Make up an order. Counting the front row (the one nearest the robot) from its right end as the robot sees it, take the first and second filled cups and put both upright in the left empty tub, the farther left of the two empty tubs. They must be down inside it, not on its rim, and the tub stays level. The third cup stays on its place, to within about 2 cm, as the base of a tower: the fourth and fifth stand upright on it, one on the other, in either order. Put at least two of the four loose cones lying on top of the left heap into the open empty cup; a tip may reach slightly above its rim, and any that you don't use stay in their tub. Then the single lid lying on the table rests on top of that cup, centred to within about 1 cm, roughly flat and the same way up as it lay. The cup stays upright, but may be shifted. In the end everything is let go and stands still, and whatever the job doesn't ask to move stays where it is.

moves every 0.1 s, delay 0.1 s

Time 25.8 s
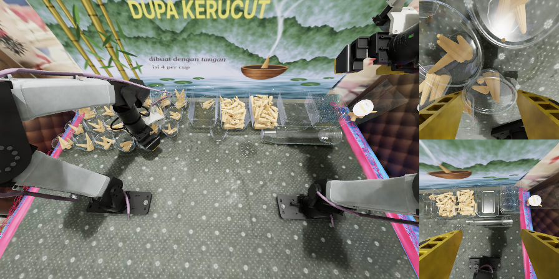C559 R594565339501586551600501497094 L437633327501600499579499438074

L500500500500500500490
L500500500500500500490
L500500500500500500490
L500500500500500500495
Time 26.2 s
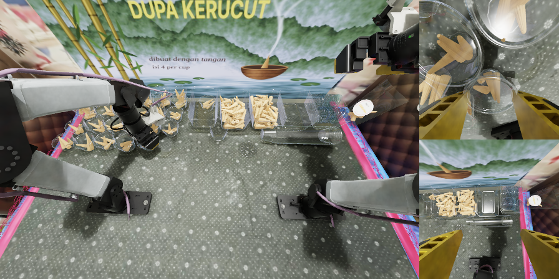C559 R594565339501586551600501497094 L437633327501600499579499439065

L500500500500500500495
L500491500500500500495
L500482500500500500505
L500466500
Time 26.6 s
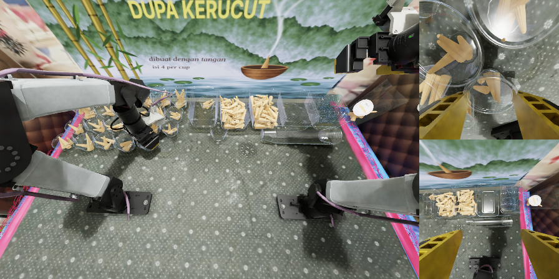C559 R594565339501586551600501497094 L437633327501600499579499439065

L500452501
L502439503501503499500
L502433499498505498500
L517442503495508498500
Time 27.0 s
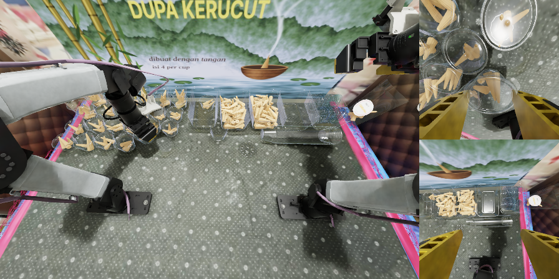C559 R594565339501586551600501497094 L438620330502600501578499438065

L531452507493510498500
L546474514491511498500
L554490519491510498500
L556498523493508498500
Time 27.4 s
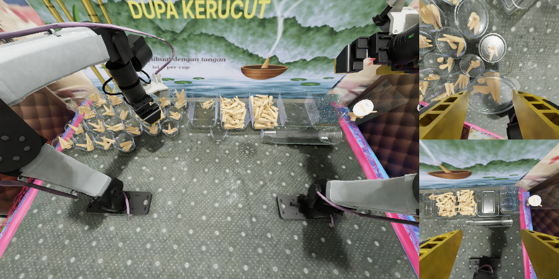C559 R594565339501586551600501497094 L449606337504600498571496429065

L557498526495506498500
L558496529496506498500
L558495530497505497500
L557496528497505497500
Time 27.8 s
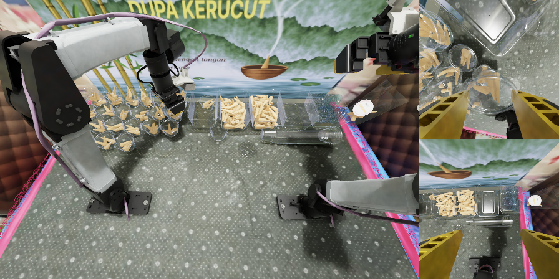C559 R594565339501586551600501497094 L465608347505600493564491424065

L555497525496506498500
L549498520498505497500
L542498515500505496500
L528498506500503496500
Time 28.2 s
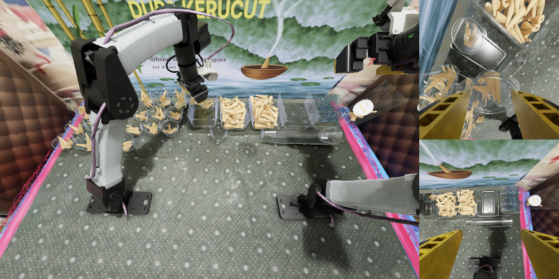C559 R594565339501586551600501497094 L486608361510599494557489418065

L521496504501503496500
L513497500
L508498498
L506498496
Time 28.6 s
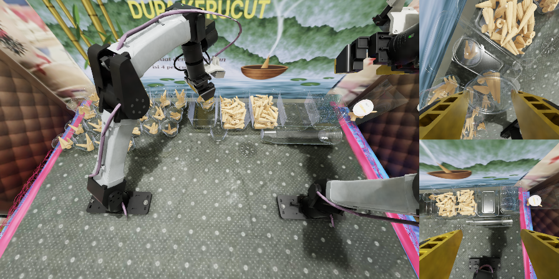C559 R594565339501586551600501497094 L491608363513599496555489417065

L505498496
L505499496
L505498497
L505499497
L505498497
L505499497
L505499497
L505499497
L506499497
L505499497
L505499497
L505498497
L505499497
L505498497
L505498497
L505499497
L505499497
L505499497
L506499497
L505499497
L505498497
L504499498
L503499498
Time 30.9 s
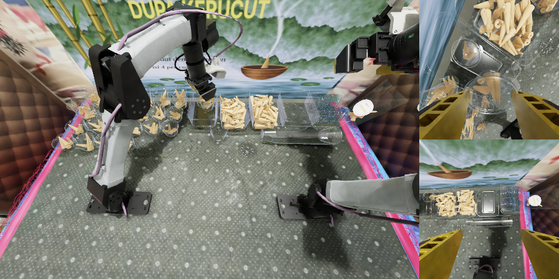C559 R594565339501586551600501497094 L492608363514599495554488417065

L503499498
L503499498
L505508495496501501500
L507517493494501501500
L506529494490501502500
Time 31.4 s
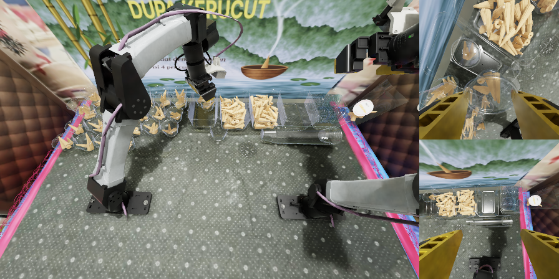C559 R594565339501586551600501497094 L492609363514599494554488417065

L505535495489502502500
L503533496490502502500
L502526497493501501500
L502517498497501499500
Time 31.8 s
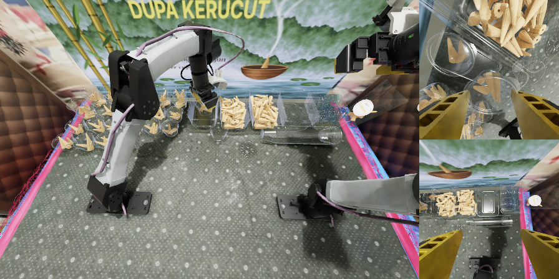C559 R594565339501586551600501497094 L494619362511598485554481418065

L502515498
L501514499
L502508501
L503504503502501498500
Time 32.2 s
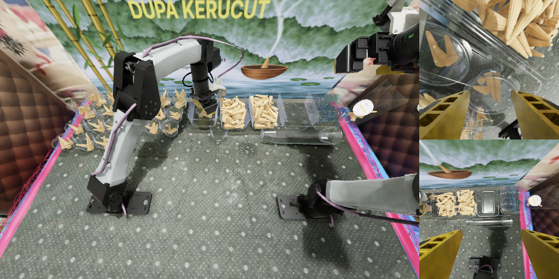C559 R594565339501586551600501497094 L493627360509598480554478419065

L503502503502501498500
L502502502
L501505500
L501503499
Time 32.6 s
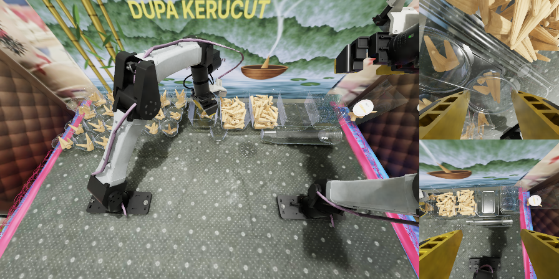C559 R594565339501586551600501497094 L494628361510598481554479418065

L501499500
L502495501
L501495500
L501495500
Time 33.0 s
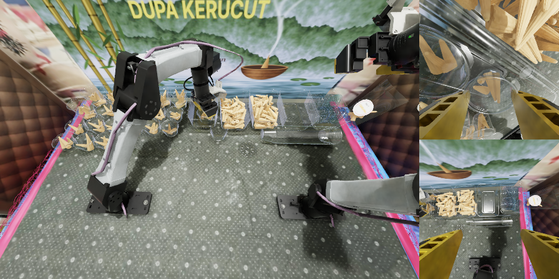C559 R594565339501586551600501497094 L494630361510598481554479418065

L501495500
L501495499
L501495499
L501495499
L501495499
L501495499
L500495499
L500495500
L500495500
L501494500
L501494500
L500494500
L500494501
L500494500
L501494500
L501494500
L500494500
L500494500
L500494500
L500494500
L500494500501500499514
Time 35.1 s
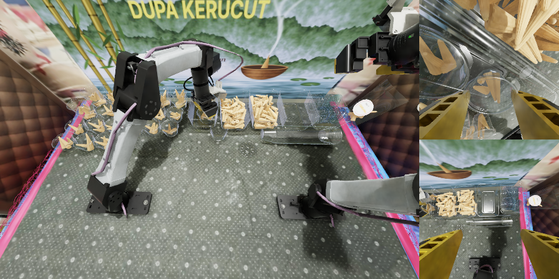C559 R594565339501586551600501497094 L494631361510598481553478418065

L500494500501500499506
L501494500
L500494500
L500494500
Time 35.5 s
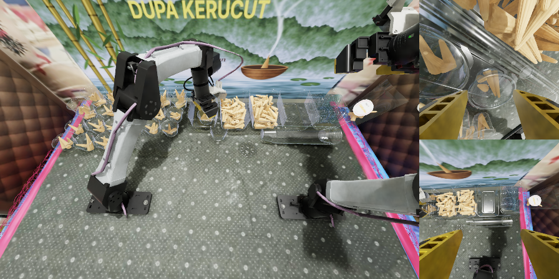C559 R594565339501586551600501497094 L494631361510598481553478418071

L500494500
L501494500
L501484501
L500474501
L500458501503499498500
L499449500505499497500
L482450491503499500500
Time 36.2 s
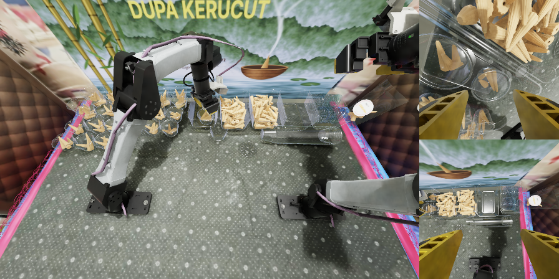C559 R595565339501586551600501497094 L495624362512598483553479418071

L466450485503498502500
L445464479501498504500
L431481477500497506500
L425495480501498507504
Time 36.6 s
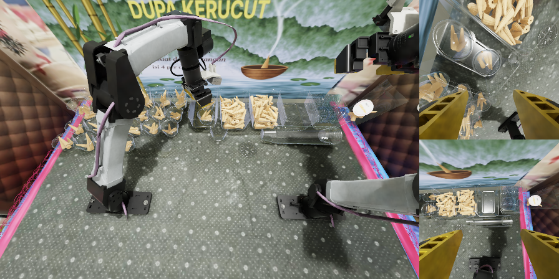C559 R595565339501586551600501497094 L485611356513598485554480418071

L429501486504499506500
L432502489507500504500
L433500489508501504500
L432499488509502504500
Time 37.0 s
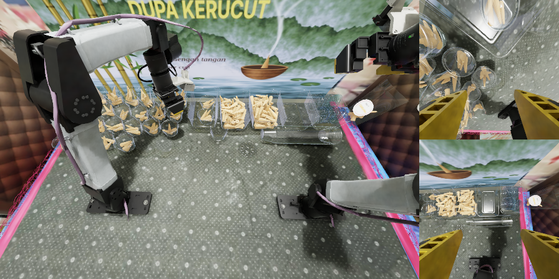C559 R595565339501586551600501497094 L461610347509598483559481421074

L432499489509502504500
L431500487507502504505
L431501486507503505505
L431501485506503505500
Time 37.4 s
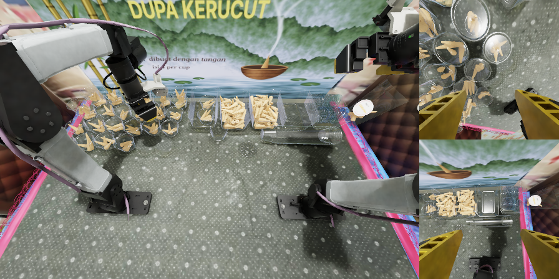C559 R595565339501586551600501497094 L439610341509599490562486422078

L431501483505504506500
L430501483505504506500
L430502482504504506500
L432506481503505506505
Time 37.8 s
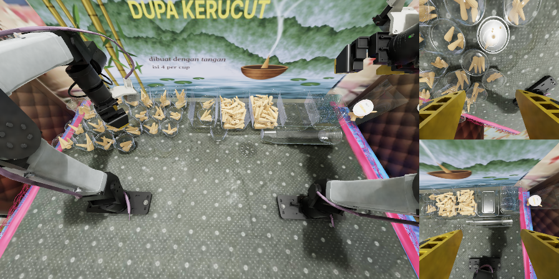C559 R595565339501586551600501497094 L417610335507600495565492424079

L433510481503505506505
L449523486502506505500
L464534491501507504500
L481533498501507504500
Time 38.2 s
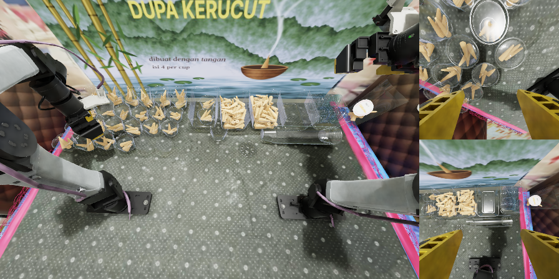C559 R595565339501586551600501497094 L398614328505600498566495425084

L488528503501505503500
L490517506501503503500
L491510505
L493506502
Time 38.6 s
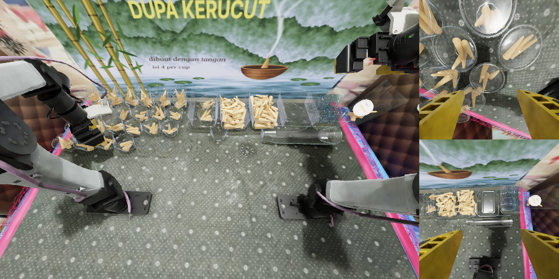C559 R595565339501586551600501497094 L396621328504600500562498421084

L495505500
L496505498
L496505498
L496505497497499501500
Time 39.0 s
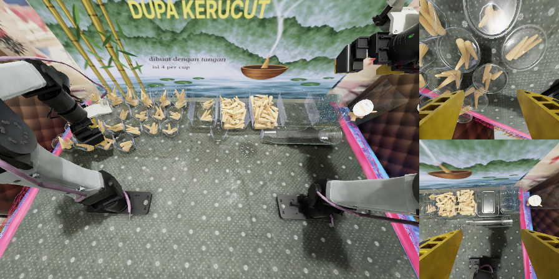C559 R595565339501586551600501497094 L396621329503600501561499421084

L496505497497499501500
L496505497497499501500
L496505497497499501500
L496505497497499501500
L497504497
L498503498
L499502499
hold
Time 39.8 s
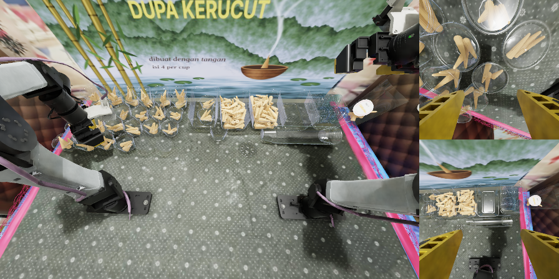C559 R595565339501586551600501497094 L395622328502600499562498421084

hold
L500509499
L501515499
L501519500
L500515502
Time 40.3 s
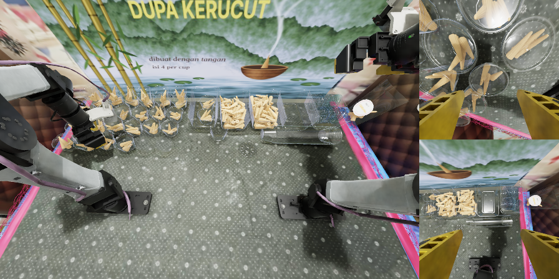C559 R595565339501586551600501497094 L395625327503600498562497421084

L499511505
L499509505
L499509504
L500510502
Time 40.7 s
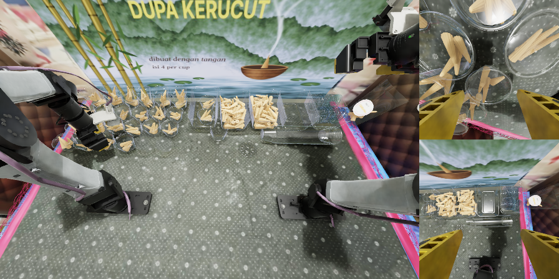C559 R595565339501586551600501497094 L395629327503600498562497421084

L500509502
L500509503
L500505503
L500503502
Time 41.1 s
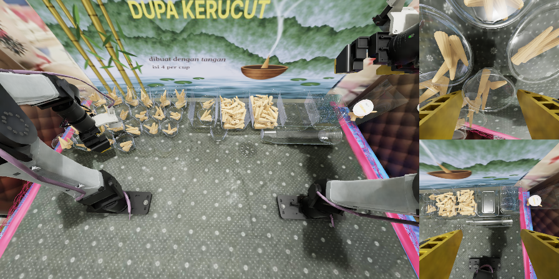C559 R595565339501586551600501497094 L395632327503600498562497421084

hold
hold
hold
hold
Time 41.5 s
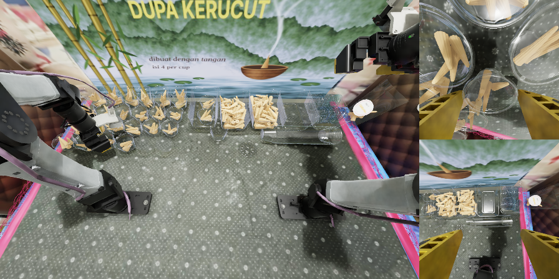C559 R595565339501586551600501497094 L395633328502600499562498421084

L501500500500500500495
L501500500500500500495
L500500500500500500490
L500500500500500500490
L500500501500500500490
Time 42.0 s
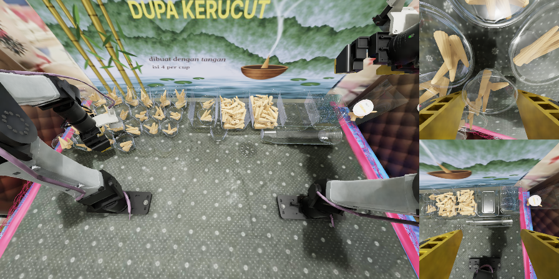C559 R595565339501586551600501497094 L395633328502600499562498421073

L500500501500500500490
L500500500500500500490
L501500500500500500490
L500500501500500500490
